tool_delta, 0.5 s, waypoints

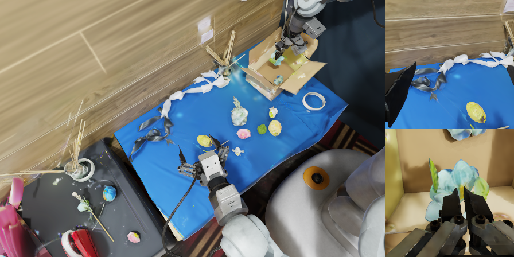R 317 789 716, -9 99 11, -78 0 -62, 6. L -36 620 261, -38 27 88, 92 1 39, 92. Camera 897, -6 90 44, 100 6 0

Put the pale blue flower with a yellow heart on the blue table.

R501501474500500500494
